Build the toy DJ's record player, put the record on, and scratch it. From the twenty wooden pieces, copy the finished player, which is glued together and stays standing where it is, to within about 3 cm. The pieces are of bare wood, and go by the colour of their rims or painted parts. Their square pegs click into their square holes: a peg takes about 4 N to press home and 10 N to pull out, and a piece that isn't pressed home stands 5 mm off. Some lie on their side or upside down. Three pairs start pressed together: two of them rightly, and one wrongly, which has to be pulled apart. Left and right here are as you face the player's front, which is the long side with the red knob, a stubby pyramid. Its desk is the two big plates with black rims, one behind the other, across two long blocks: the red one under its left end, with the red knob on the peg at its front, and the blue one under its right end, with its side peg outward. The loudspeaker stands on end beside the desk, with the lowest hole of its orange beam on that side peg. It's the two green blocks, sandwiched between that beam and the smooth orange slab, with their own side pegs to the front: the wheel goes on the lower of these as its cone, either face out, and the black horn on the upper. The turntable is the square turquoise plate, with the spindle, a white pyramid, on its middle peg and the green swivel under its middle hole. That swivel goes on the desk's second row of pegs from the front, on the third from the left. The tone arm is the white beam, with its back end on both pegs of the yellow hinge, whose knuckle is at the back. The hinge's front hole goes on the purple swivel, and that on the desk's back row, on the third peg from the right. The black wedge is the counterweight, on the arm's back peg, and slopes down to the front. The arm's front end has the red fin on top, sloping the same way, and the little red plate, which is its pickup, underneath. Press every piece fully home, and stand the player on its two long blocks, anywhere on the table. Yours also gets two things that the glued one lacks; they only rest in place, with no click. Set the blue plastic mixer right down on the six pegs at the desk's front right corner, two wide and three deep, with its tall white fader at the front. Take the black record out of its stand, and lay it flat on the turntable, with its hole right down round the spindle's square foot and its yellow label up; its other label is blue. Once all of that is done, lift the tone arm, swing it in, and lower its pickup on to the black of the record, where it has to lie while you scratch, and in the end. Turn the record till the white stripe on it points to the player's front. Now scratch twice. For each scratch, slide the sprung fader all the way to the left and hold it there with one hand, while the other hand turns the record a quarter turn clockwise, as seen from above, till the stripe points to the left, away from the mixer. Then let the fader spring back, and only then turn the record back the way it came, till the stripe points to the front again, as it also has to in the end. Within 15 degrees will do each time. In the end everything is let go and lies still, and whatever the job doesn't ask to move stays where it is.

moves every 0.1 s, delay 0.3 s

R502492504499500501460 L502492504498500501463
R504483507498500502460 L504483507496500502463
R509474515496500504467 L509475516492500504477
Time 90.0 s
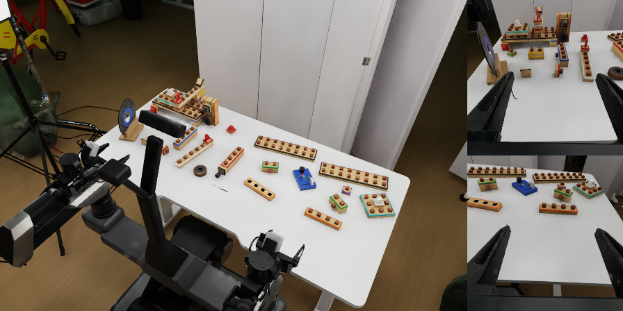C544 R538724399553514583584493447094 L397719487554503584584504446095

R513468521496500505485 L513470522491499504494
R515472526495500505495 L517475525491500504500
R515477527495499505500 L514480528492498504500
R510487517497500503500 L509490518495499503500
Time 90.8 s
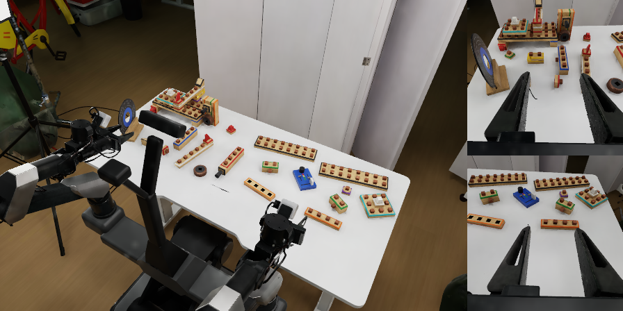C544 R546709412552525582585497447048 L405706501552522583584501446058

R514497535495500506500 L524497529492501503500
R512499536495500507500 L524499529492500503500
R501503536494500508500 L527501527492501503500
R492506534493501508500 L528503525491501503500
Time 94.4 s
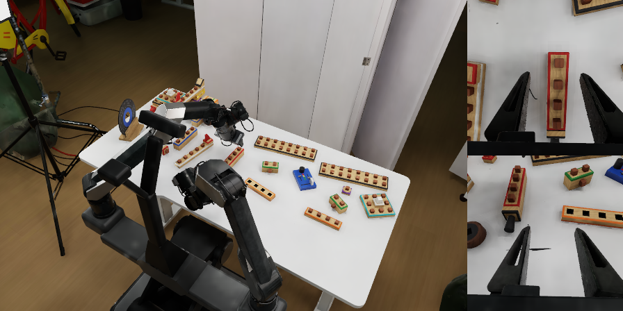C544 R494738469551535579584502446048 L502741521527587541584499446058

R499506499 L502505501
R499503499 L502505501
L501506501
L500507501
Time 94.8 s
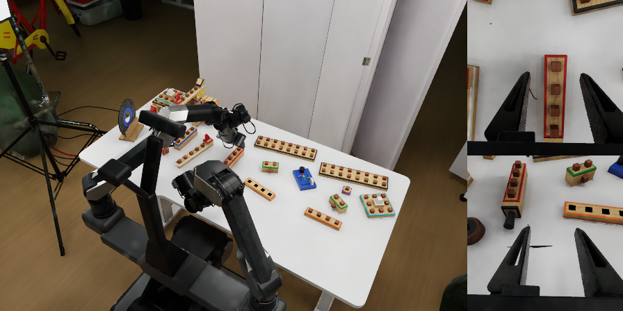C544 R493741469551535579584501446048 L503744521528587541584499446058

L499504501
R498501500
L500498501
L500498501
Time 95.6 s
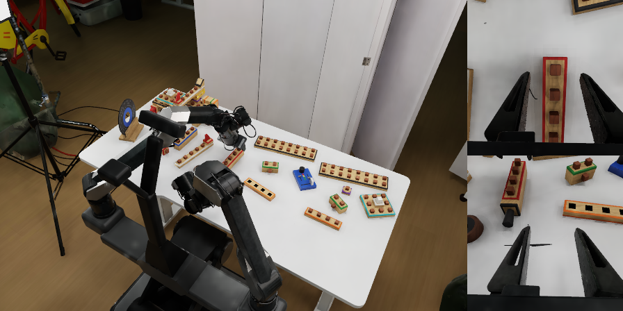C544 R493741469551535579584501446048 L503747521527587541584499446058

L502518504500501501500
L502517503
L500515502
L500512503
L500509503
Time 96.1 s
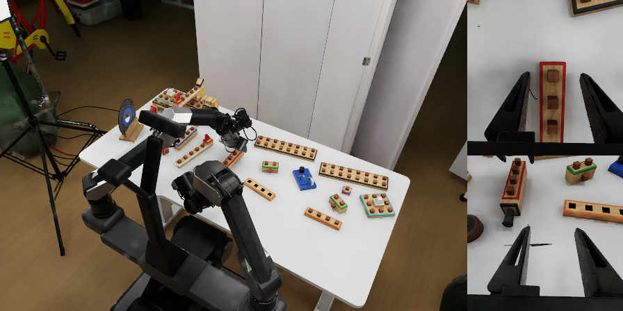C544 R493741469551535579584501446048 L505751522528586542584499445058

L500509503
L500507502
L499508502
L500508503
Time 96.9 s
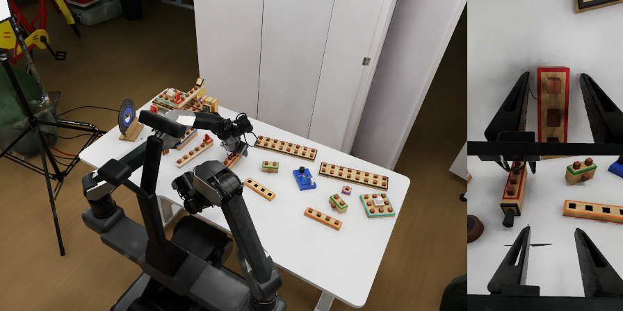C544 R493741469551535579584501446048 L506757523528587542584500445058

L499502501
L499501501
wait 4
L500501500500500500460
L500501500500500500460
L500500500500500500460
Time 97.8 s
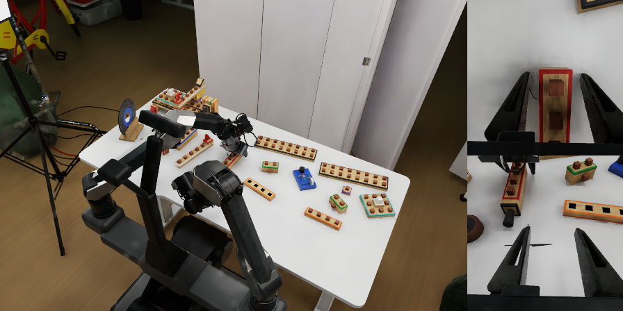C544 R493741469551535579584501446048 L505757523528587542584500445058

L500500500500500500470
L500500500500500500470
L500500500500500500470
hold
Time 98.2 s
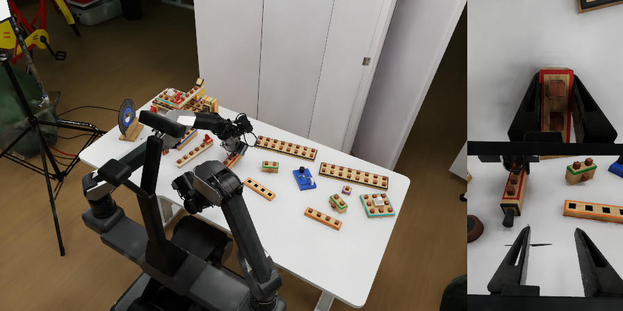C544 R493741469551535579584501446048 L506757523528587542584500445031

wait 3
R495504506500500500504
R489508513
R485513518
R484515520
R485515519
R487514517
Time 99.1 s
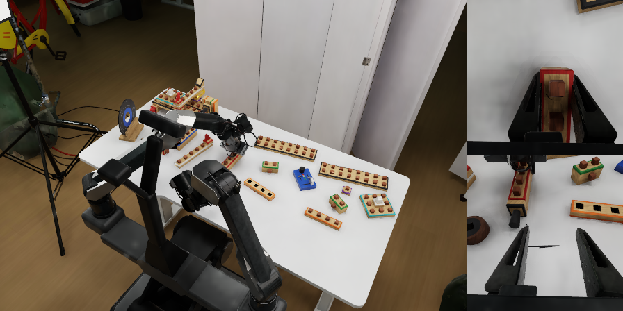C544 R489744473550534579584501446051 L506757523528587542584500445031

R490512514499501499500
R492511512
R494509510
R495508509
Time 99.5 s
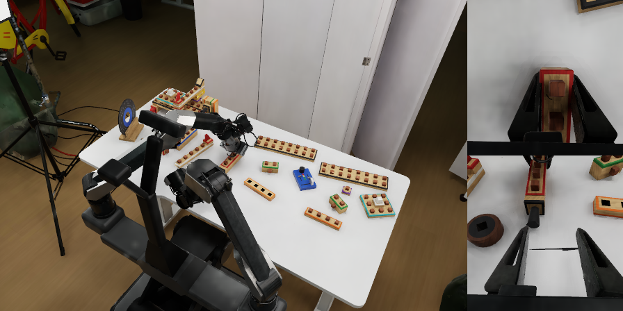C544 R484749480551534579584500446051 L506757523528587542584500445031

R497507508
R498506507
R500505506
R502505507
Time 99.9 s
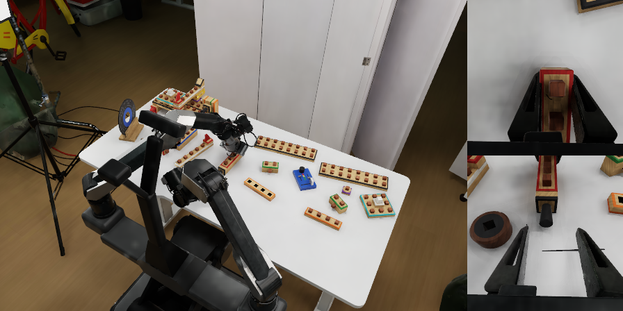C544 R481752484551534579584501445051 L506757523528587542584500445031

R504504507
R505503507
R505502507
R506501507
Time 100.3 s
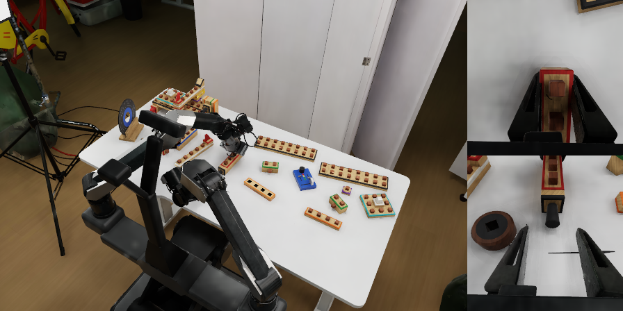C544 R481753486551534579584500445051 L506757523528587542584500445031

R505501505
R503501502
hold
hold
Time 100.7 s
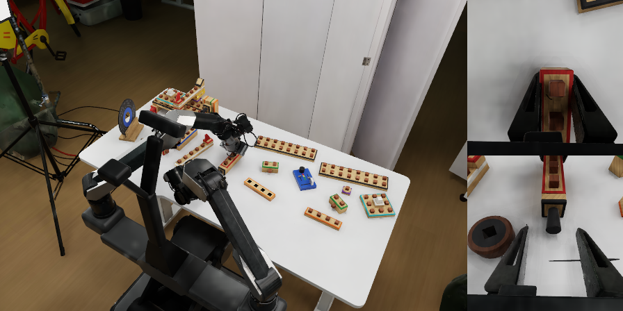C544 R483754488552534579584500445051 L506757523528587542584500445031

hold
R507502509
R511504516
R514505517
R511504513
R509503510
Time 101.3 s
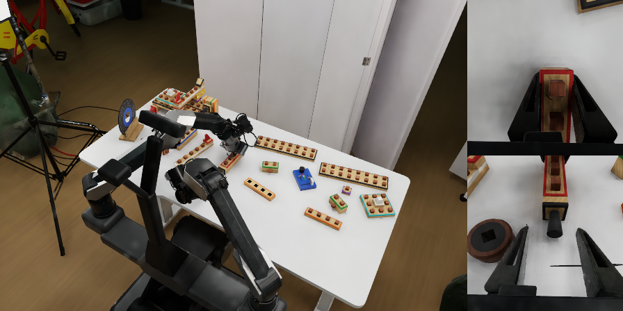C544 R484754491551534579584500446051 L506757523528587542584500445031

R507502509
R506502508
R505502507
R505501505
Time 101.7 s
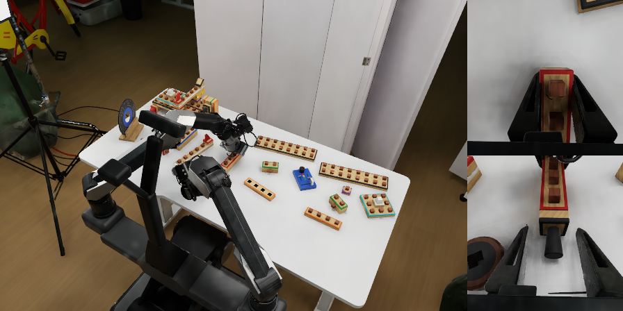C544 R488756495551534579584500445051 L506757523528587542584500445031

R505501505
R505501506
R504501504
R502501502
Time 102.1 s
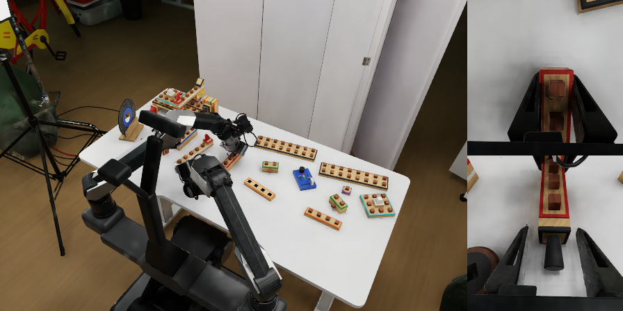C544 R489756498551534579584500445051 L506757523528587542584500445031

hold
hold
hold
hold
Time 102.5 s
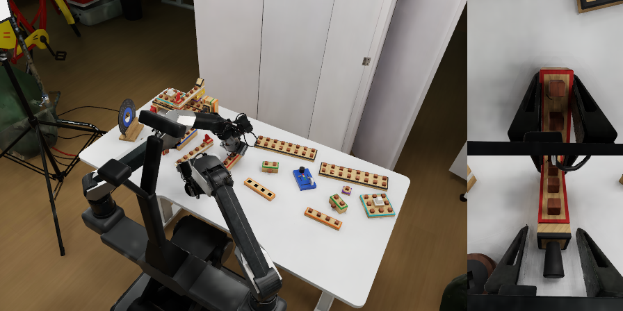C544 R490756499552534579584500445051 L506757523528587542584500445031

R501500500500500500460
R501500500500500500460
R501500500500500500463
R500500500500500501470
R500500500500500501470
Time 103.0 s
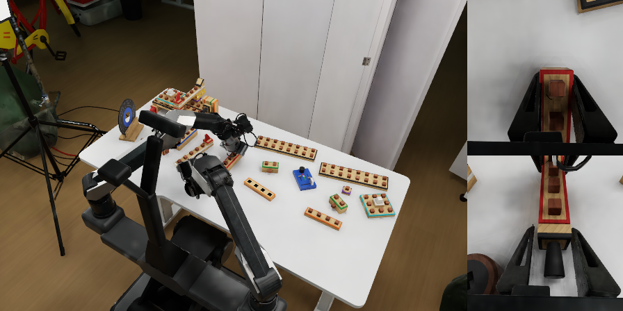C544 R490756499552534579584500445031 L505757523528587542584500445031

R500500500500500500470
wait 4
R497501497 L502496506502499498490
R493503495499498500490 L504492512503498496490
R490503493 L505490515504497495490
R488504491498497499490 L505488519505497494490
R486505488497497499490 L506486522505496493490
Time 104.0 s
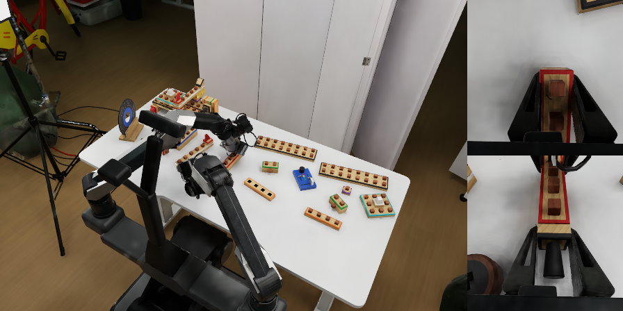C544 R490756499551534579584500445031 L505757523528586542584500445031

R483507486497496499490 L506485525506495493490
R481508484497495498490 L507483528507495492490
R479508483497495498490 L507481531507495491490
R479507483497495498490 L506483528507495492490
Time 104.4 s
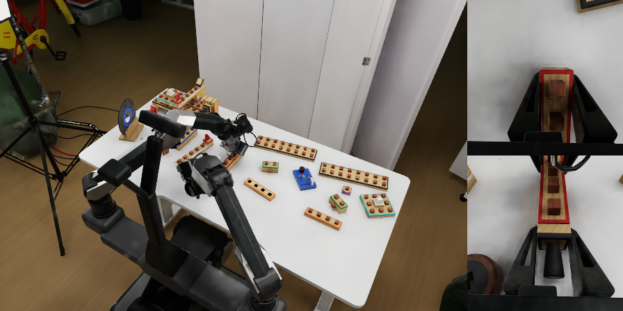C544 R490756498552535578583501445031 L506757523528587542584500445031

R479507482497496498490 L505485527506495492490
R481507482497496498490 L504489522505496494490
R482506484497496498490 L502492520504497495490
R483506485497496498490 L502494518504497496490
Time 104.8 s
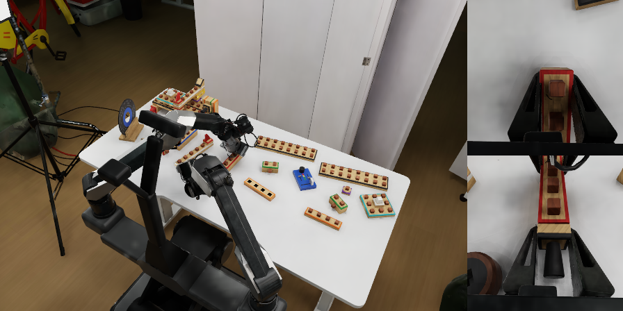C544 R490756497552534578583502444031 L506757522528587541583500445031

R484506486498497499490 L501495517503497497490
R485505486498497499490 L501497516503497497490
R485505487498497498490 L501498515502497497490
R486504487498497498490 L500500514502498498490
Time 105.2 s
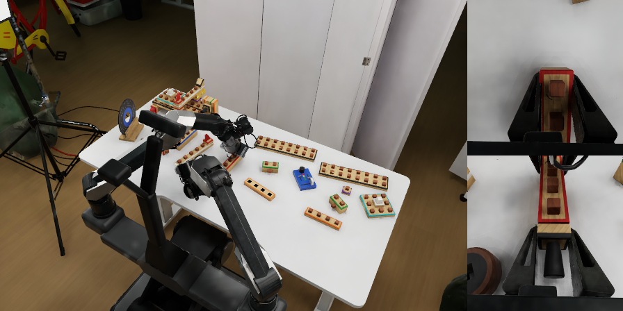C544 R489756496553534578582502443031 L506757520527587540583500444031

R486504487498497499490 L499501513502498499490
R487504487498498499490 L499502512
R487504488498498499490 L499502514502498499490
R487504490498497499490 L500501516502497498490
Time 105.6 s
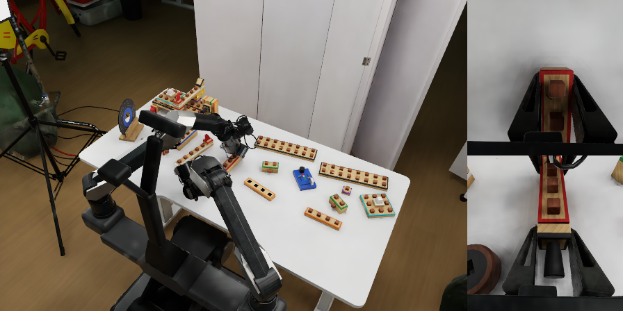C544 R489756495553534578582502443031 L505757519527588539582500443031

R487504491498497498490 L500501516502497498490
R487504491498497498490 L499502516502497498490
R487504491498497498490 L499502516502497498490
R487504491499497499490 L500501517502497498490
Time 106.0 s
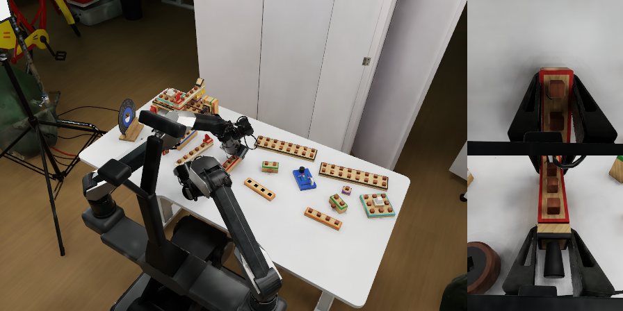C544 R489756494554534577582502442031 L505757519527588539582500443031

R487504492499497499490 L501500517502497498490
R487503492498497499490 L499502517502497498490
R487503492498497499490 L499502517502497498490
R487503492499497498490 L501500517503497498490
R487504492499496498490 L500501517503497498490
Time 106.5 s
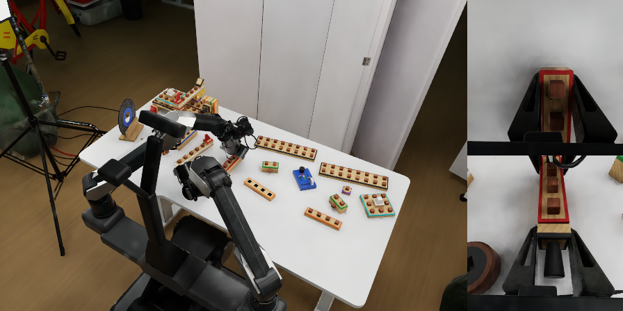C544 R489756494554534577582502442031 L505757518527588539582500443031

R487503492499496499490 L500502517502497498490
R487503492498497499490 L500501517502497498490
R488504492498497499490 L500501517502497498490
R487504492498497499490 L499502517502497498490
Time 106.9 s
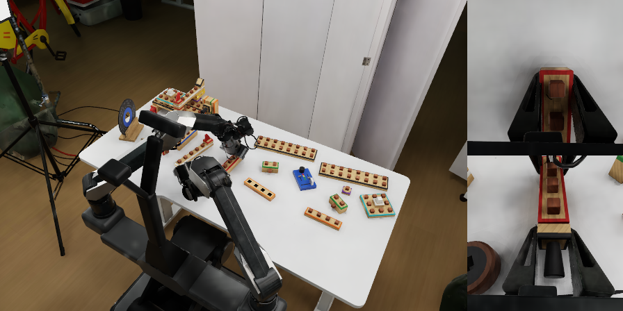C544 R489756494554533577582502442031 L505757518527588539582500443031

R487504492498497499490 L499502517503497498490
R487505492498496499490 L502495519504497496490
R486505492498496499490 L505490521505496494490
R486505492498496499490 L506488522505496494490
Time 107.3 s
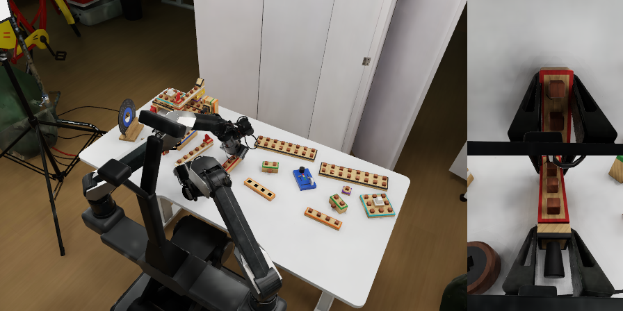C544 R489756494554534577582502442031 L505757518527588539582500443031

R485505492497496499490 L506486523505496493490
R485505492497496499490 L506486523505496493490
R484505491497495499490 L507486525506495493490
R482505490498495499490 L507486526506495493490
